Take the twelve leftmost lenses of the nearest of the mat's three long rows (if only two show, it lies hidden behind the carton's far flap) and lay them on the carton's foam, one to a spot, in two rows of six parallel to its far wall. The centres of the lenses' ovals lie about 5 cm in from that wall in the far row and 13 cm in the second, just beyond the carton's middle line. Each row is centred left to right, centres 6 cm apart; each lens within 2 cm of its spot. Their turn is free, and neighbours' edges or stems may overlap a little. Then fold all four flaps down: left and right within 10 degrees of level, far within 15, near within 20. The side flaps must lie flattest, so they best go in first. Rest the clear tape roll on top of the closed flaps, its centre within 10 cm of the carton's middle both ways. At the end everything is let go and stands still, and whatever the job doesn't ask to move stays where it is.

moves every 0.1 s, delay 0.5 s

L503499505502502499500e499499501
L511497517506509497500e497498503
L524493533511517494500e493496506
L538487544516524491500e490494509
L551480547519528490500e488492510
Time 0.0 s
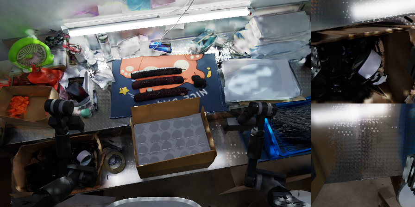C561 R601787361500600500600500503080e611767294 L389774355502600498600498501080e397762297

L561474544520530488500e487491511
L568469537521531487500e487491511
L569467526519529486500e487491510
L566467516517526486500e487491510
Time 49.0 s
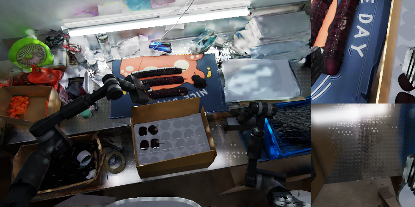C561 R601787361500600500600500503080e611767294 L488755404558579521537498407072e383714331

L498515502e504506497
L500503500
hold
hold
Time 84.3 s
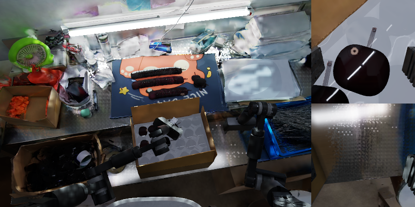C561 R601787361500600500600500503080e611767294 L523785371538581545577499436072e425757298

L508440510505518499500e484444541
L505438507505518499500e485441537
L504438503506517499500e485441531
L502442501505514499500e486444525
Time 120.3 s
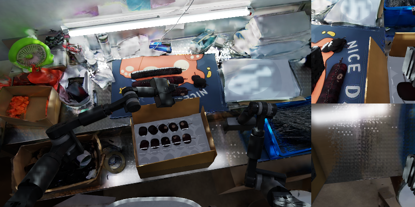C561 R601787361500600500600500503080e611767294 L526741396582550529527511404072e395719330

L473539547494492504500e512505497
L467550547492491505500e514506497
L464557540490491505500e516506496
L465558530489492504500e516505496
L468555518489494503500e514505496
L476545508491496502500e512504497
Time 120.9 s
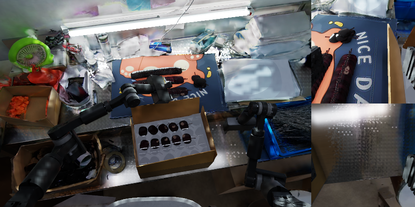C561 R601787361500600500600500503080e611767294 L518752409577555532534508406072e397720330

L486528503494497501500e508502498
L496511501497499500500e504500499
L500502499
hold
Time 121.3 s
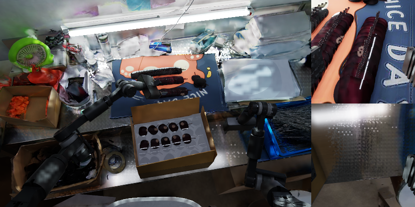C561 R601787361500600500600500503080e611767294 L501777422569565531544496410072e403722329

hold
hold
hold
L500502500500500500494
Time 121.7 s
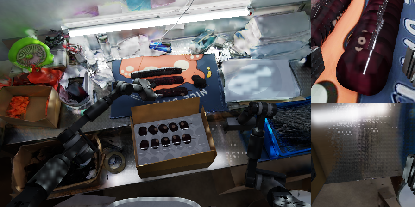C561 R601787361500600500600500503080e611767294 L499783423568567529545493411072e405723328

L499503500500500500494
L499503500
L499502500
L499502500
L499502500
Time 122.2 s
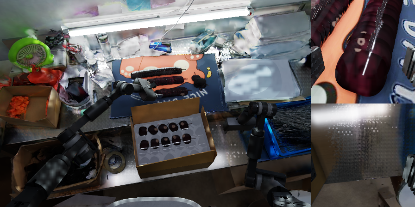C561 R601787361500600500600500503080e611767294 L499782423569567529545493411069e405723328

L499503500
L499503499
L500502499
L499503500
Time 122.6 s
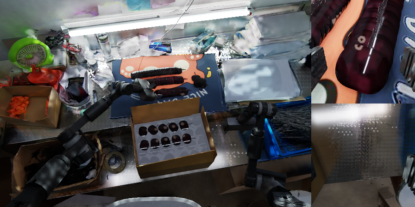C561 R601787361500600500600500503080e611767294 L499784422568567529545493411068e405723328

L499503500
L499502500
L499502499
hold
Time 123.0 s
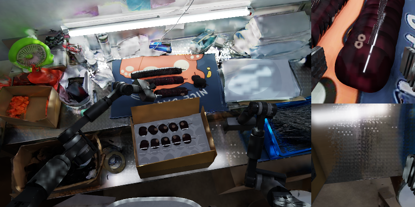C561 R601787361500600500600500503080e611767294 L498785422569567529545493411067e405724328

hold
hold
hold
hold
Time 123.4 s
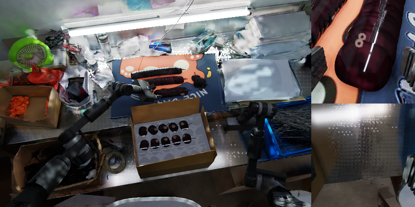C561 R601787361500600500600500503080e611767294 L498785422568567529545493411067e405724328

L500503501
L500504501
L501503501
L501503500
L501503500
L501502500
L501501499
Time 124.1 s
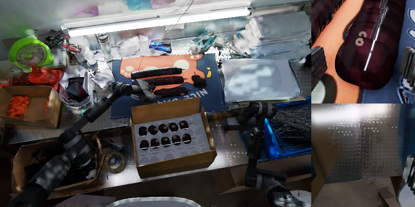C561 R601787361500600500600500503080e611767294 L497787422568567529545493411067e405724328

L500501500500500500495
L500501500500500500495
L500500500500500500485
L501500499500500500487
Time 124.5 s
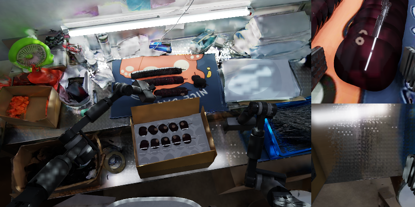C561 R601787361500600500600500503080e611767294 L498788423568567529545493411067e406724328

L500500500500500500493
L500501500500500500493
L500500500500500500493
L499494500
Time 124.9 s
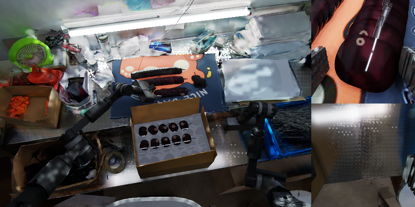C561 R601787361500600500600500503080e611767294 L498788423569567529545493411057e406724328

L498488499
L498491500
L498498501
hold
hold
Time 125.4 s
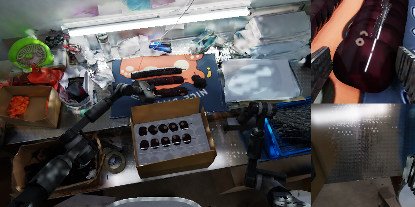C561 R601787361500600500600500503080e611767294 L498787422569567529545492411057e406724328

hold
hold
L504493500502500500490e498500500
L515473499506503499490e496497502
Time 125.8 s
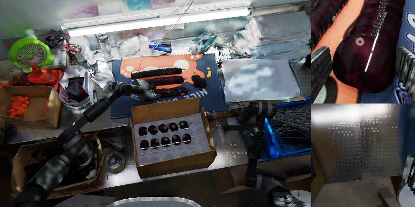C561 R601787361500600500600500503080e611767294 L498785422569567529545492411057e404724328

L528450495511506498504e494494504
L540431486515508497500e491491505
L546422472517511496490e489489506
L548419457517513495490e488488506
L545425446516513494504e489489505
L538438441513512494500e490490505
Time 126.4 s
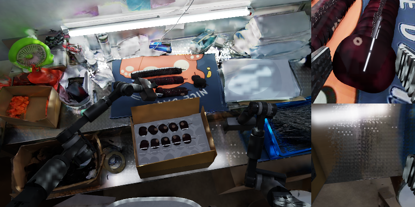C561 R601787361500600500600500503080e611767294 L504774422571563532542499409057e402723329

L527455447509510496490e492492504
L515474466505507498490e495494502
L505489487502503499504e498497501
L500498498
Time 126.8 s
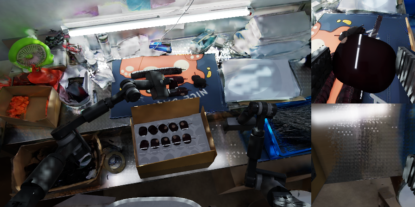C561 R601787361500600500600500503080e611767294 L524741406580550533527520406057e399719330

L500500500500500500490
hold
L500500500500500500504
L504513499499499500500e506511496
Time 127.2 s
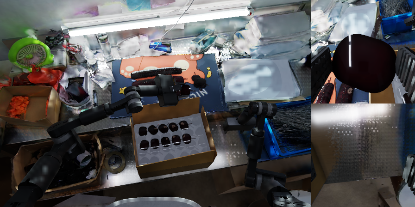C561 R601787361500600500600500503080e611767294 L532729392585544529518527405057e396716331

L515546495497497502490e522538483
L527585484493496504490e542566465
L535611468488495504504e554579447
L535617454486495505500e557575435
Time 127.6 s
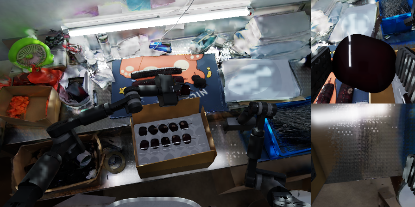C561 R601787361500600500600500503080e611767294 L532729392585544529518527405057e398719330

L530601448486496505490e550559436
L521565459489497503490e534535455
L511526479495499501504e515513480
L504505494
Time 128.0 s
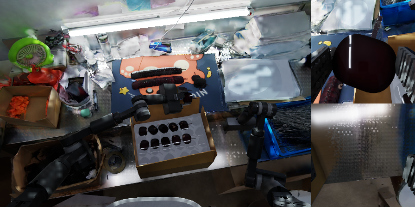C561 R601787361500600500600500503080e611767294 L540758388580551531523522405057e409736320

L501500500500500500490
hold
L500499499500500500504
L500499500
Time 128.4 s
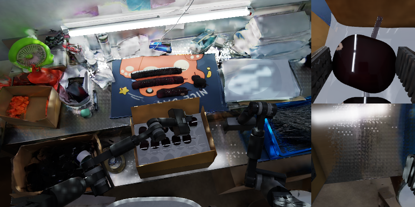C561 R601787361500600500600500503080e611767294 L549787374576559527526510404057e424754303

L500500500500500500515
L500500500500500500515
L500500500500500500507
hold
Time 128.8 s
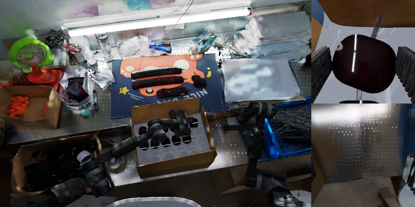C561 R601787361500600500600500503080e611767294 L549787374576559527526511404057e425754302

hold
hold
hold
hold
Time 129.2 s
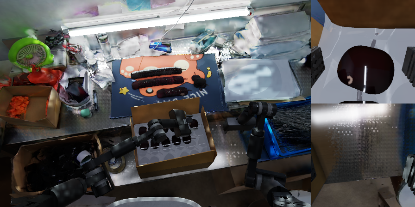C561 R601787361500600500600500503080e611767294 L549787374576559527526511404072e425754302

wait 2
L501496501e499498502
L502485506500501498500e496491511
L503471513501503496500e492481522
L502458520503504496500e489471531
L500446524503504495500e487462537
L499437525503504495500e485454539
L497432526504504495500e484448539
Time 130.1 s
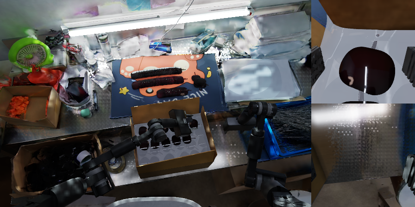C561 R601787361500600500600500503080e611767294 L550784374577558526526509404072e424751305

L496429525504503495500e484444536
L494430523503502496500e484443531
L493434520503502496500e486446526
L493443517503501496500e487453519
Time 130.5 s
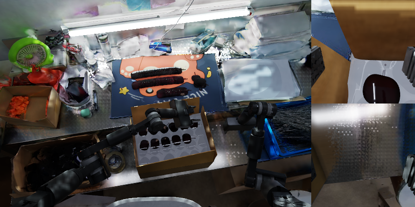C561 R601787361500600500600500503080e611767294 L551764382583551522520509403072e419738317

L494456512502500498500e490463513
L496473507e494477507
L498489504e497490503
L499498501
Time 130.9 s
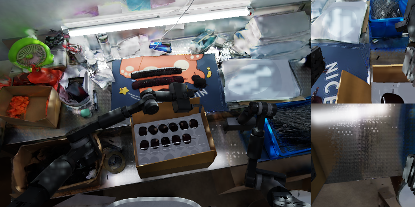C561 R601787361500600500600500503080e611767294 L549736390588543520517511402072e413718329

hold
hold
hold
hold
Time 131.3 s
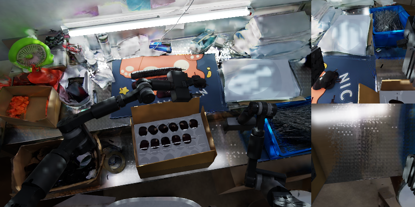C561 R601787361500600500600500503080e611767294 L547723393589541521517512402072e410706333

L489513516498497500500e498507499
L460550552494490503500e493521495
L424597579488482508500e489536491
L446571550491488506500e492526493
L438585537489489506500e492527491
L420610535486487508500e491533488
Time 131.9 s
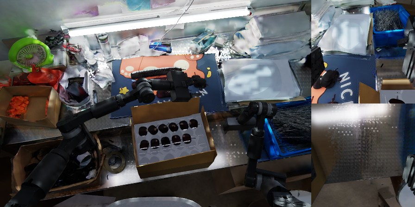C561 R601787361500600500600500503080e611767294 L546725395588542522518512402072e409708333

L429599521486488508500e491529489
L471542504493495503500e496512495
L495508500
hold
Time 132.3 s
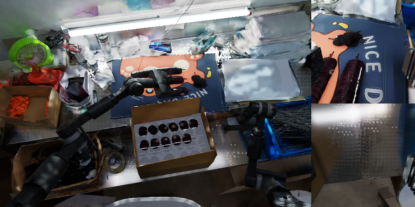C561 R601787361500600500600500503080e611767294 L514765420577555532538499408072e405719330

hold
hold
L500501499500500500494
L500503499500500500494
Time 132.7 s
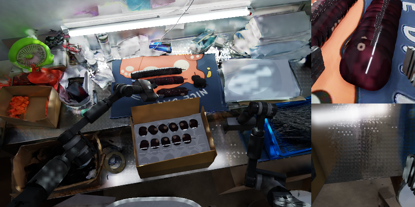C561 R601787361500600500600500503080e611767294 L501783423572562532545493411072e404725327

L501503500
L501503500
L501502500
L501502499
L501502499
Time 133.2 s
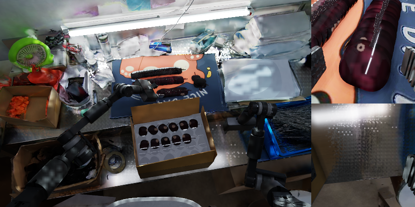C561 R601787361500600500600500503080e611767294 L501783423572562532545493411068e404725327

L500503500
L501503500
L501503500
L501502499
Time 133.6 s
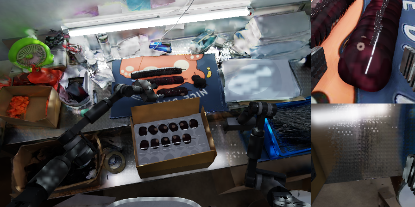C561 R601787361500600500600500503080e611767294 L502784423572562532545493411067e405725327

L501502499
L500502500
hold
hold
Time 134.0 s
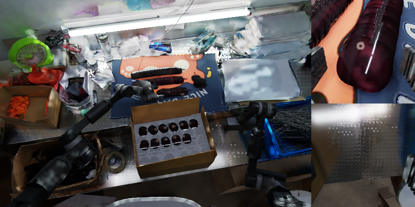C561 R601787361500600500600500503080e611767294 L502785423572562532545493411067e405725327

hold
hold
L500502500
L500504500
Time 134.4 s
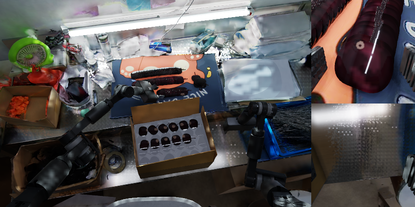C561 R601787361500600500600500503080e611767294 L502786423572562531545493411067e406726327

L500503500
L500503500
L500503500
L500503499
L501502499
L500501500500500500495
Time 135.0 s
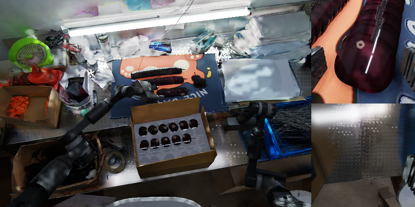C561 R601787361500600500600500503080e611767294 L502786423572562532545493411067e406726327

L500501500500500500495
L500501500500500500485
L500500500500500500486
L500500500500500500493
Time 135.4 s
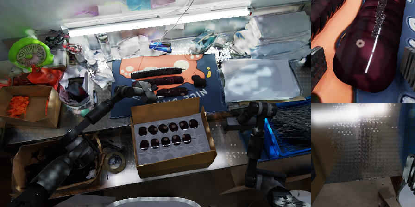C561 R601787361500600500600500503080e611767294 L502787423572562532545493411067e407726327

L500500500500500500493
L500500500500500500493
L499494500
L498488499
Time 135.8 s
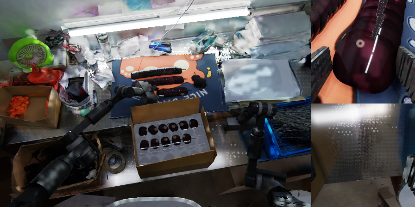C561 R601787361500600500600500503080e611767294 L502788423572562532545493411057e407726327

L498492500
L498498501
hold
hold
hold
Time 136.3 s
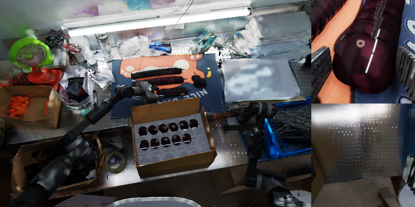C561 R601787361500600500600500503080e611767294 L502785422572561532545492411057e406726327

L507487500502501499490e498497502
L524453495504503497490e496487507
L544419483507507495504e493476512
L555403466508511494500e492467514
L553409450506512495490e491465514
L542430446505511496490e492469511
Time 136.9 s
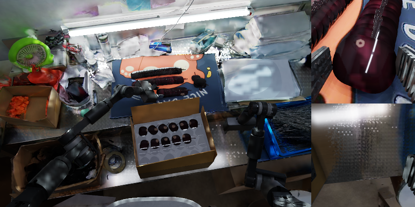C561 R601787361500600500600500503080e611767294 L502783422573561532545493411057e404724328

L525459459503508498504e494480507
L508486483501503500500e497491503
L501497497501500500490
hold
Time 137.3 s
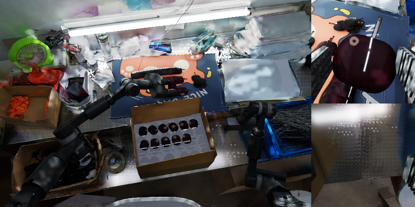C561 R601787361500600500600500503080e611767294 L524748410581552527533497406057e402715331

L500500500500500500504
hold
L500500500500500500490
L504509494500502501490e504507498
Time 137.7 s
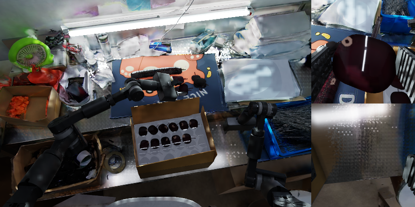C561 R601787361500600500600500503080e611767294 L530738400583550523527499404057e400709334

L513532479500505503504e513526491
L524558458499509504500e524550480
L533576438499512504490e532567467
L536581427498512503490e537574455
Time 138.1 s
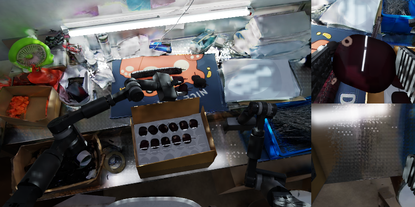C561 R601787361500600500600500503080e611767294 L530738400583550523527499404057e401711333

L535576422497511503504e538571447
L530565427497509502500e535560446
L523547439497507501490e528544452
L514529460497504500490e518526468
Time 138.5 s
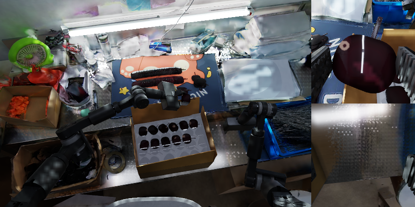C561 R601787361500600500600500503080e611767294 L538758386582555514515503401057e408726325

L507510483498502499504e508510486
L502502496
L501500500500500500490
hold
